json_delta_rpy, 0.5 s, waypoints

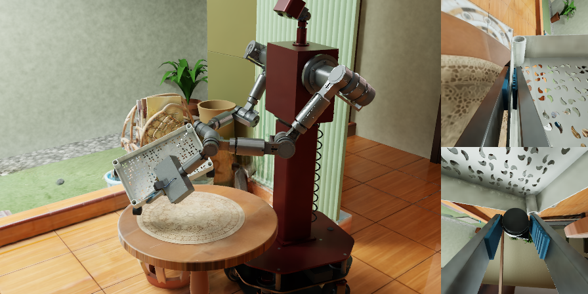R 559 -253 -6, 72 13 -68, -16 99 2, 36. L 669 174 101, 64 -36 -68, 24 -74 63, 4. Camera 950 1678 847, -32 -88 -34, -94 34 0

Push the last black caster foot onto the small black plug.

{"right": {"position": {"x": 0.0, "y": -0.2, "z": 1.7}, "grip": 0.00}, "left": {"position": {"x": 2.3, "y": -2.1, "z": 3.5}, "rotation": {"roll": 5.0, "pitch": -2.5, "yaw": -2.6}, "grip": 0.00}}
